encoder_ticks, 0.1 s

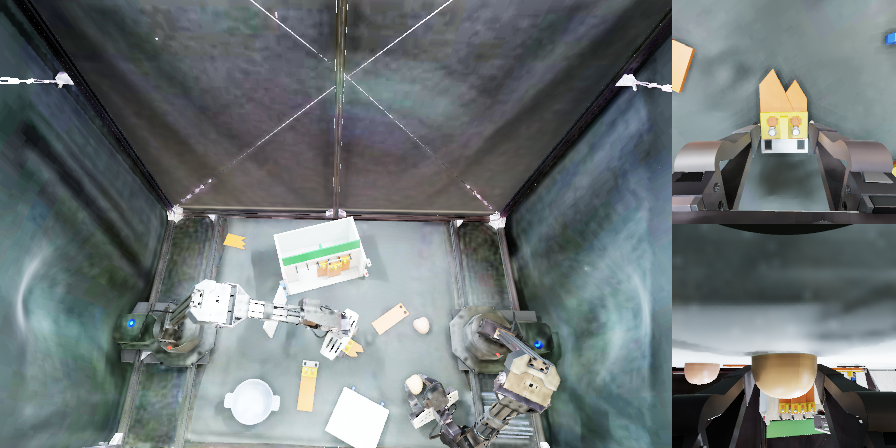R joints 66 25 38 -46 77 158, -136 -251 20, 75 44 -50, -51 86 0, 45. L joints -1 32 -4 -6 53 -148, -24 -40 17, -8 -15 -99, -86 50 -1, 43. Camera -238 6 1242, 46 0 -89, 2 -100 2
2805,2335,2477,1522,2924,3850,45,2040,2408,2003,1979,2656,369,43

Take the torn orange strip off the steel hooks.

2805,2335,2477,1522,2924,3850,38,2040,2412,2000,1976,2657,369,28
